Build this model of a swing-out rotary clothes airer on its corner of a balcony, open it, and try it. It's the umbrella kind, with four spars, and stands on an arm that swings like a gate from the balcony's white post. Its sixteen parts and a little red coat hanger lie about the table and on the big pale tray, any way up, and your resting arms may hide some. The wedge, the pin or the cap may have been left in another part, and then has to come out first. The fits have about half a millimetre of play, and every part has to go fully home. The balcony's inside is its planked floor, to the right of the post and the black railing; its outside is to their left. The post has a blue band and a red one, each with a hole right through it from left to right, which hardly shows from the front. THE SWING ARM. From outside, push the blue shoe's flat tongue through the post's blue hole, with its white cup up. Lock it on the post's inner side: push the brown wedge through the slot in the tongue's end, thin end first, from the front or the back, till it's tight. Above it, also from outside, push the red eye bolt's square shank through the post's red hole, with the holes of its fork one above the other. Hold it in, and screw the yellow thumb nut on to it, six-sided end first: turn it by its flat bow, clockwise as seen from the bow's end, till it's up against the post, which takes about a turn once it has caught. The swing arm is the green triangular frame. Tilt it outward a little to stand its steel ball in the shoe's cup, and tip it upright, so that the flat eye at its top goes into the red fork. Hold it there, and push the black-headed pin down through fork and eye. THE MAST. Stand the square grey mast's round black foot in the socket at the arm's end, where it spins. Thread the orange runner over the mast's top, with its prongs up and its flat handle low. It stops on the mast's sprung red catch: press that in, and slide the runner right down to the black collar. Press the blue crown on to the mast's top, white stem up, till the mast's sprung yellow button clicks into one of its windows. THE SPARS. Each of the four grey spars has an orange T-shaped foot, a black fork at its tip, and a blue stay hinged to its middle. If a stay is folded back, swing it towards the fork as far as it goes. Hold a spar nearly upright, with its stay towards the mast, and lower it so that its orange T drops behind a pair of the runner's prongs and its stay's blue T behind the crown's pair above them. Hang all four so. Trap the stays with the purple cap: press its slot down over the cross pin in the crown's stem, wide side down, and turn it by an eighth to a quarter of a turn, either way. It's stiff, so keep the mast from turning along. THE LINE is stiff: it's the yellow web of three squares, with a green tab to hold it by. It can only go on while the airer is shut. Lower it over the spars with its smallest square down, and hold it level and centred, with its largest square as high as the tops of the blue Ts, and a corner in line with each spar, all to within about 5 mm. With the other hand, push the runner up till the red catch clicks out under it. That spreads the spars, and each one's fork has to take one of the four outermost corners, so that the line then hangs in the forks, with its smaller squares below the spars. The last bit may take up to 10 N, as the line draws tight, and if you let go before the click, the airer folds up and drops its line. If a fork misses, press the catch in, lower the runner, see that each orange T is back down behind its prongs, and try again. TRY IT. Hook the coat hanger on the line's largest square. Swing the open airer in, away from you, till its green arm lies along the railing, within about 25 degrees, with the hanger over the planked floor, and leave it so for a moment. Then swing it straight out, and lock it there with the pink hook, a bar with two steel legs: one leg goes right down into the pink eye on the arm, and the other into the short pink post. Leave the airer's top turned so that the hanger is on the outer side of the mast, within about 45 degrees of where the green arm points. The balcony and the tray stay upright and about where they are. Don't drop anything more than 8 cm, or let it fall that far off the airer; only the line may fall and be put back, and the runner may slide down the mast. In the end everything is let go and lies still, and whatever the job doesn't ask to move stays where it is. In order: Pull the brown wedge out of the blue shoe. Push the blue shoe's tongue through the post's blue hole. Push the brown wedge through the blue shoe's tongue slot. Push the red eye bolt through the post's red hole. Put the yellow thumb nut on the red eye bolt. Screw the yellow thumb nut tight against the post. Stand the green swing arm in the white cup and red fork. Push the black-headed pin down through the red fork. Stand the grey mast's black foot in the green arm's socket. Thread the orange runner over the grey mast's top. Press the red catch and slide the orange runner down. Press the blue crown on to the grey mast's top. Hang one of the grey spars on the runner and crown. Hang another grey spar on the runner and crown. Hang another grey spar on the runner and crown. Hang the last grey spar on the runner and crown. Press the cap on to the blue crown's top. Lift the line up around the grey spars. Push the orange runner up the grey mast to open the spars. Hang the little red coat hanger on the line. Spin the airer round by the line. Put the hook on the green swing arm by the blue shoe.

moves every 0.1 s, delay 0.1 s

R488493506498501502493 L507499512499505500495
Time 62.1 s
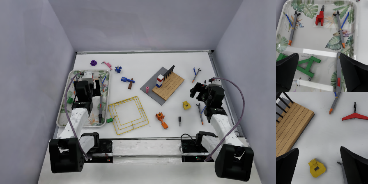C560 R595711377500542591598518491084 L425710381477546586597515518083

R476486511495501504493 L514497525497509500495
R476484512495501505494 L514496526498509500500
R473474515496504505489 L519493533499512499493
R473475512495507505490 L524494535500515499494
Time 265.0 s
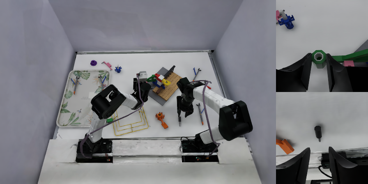C560 R570729342500600500600500493038 L500724406482518597598507517028

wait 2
R499507502507498500500
R498513502514497500500
R498520501515496500500
R500522502515497500500
R501520508513499499500
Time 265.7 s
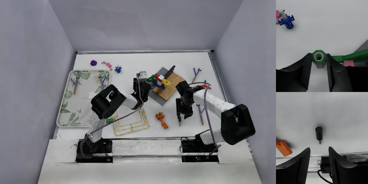C560 R569732340499600506600501497038 L500724406482518597598507517028

R501517509511499499500
R501514508508500499500
R501513507507500499500
R502513506505501499500
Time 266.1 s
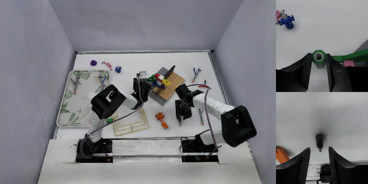C560 R569737341499599512600501498038 L500724406482518597598507517028

R503515504504500499500
R504515502
R504514501
R504511501
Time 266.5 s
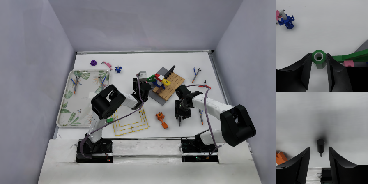C560 R568739342498599514600502498038 L500724406482518597598507517028

R504508501
R504507500
R505507499
R505507499
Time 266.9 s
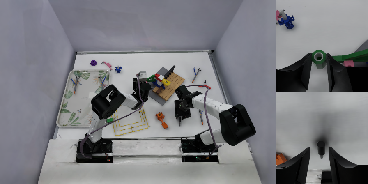C560 R568740343498599515600502498038 L500724406482518597598507517028

R505506499
R503503501
R502501502
hold
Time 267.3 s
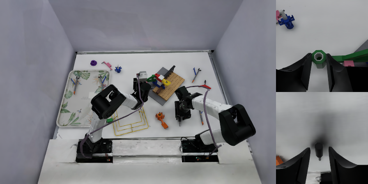C560 R569741342499599516600501498038 L500724406482518597598507517028

hold
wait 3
R500500498498500500500
R499500497
R499500497
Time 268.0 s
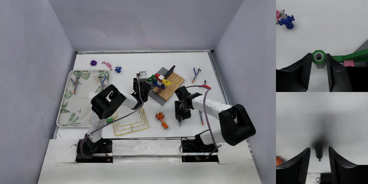C560 R569741343500599516600501498038 L500724406482518597598507517028

R499500497
R500500497
R500500497
R500500497
R500500497
R500500497
R500500497
R500500498
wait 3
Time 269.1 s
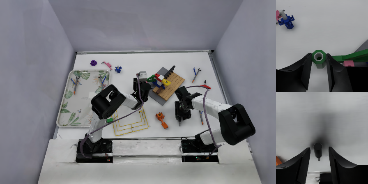C560 R570742342500599515600500498038 L500724406482518597598507517028

R498499501
R498499501500500500463
R498499501500500500463
R499499502500501500476
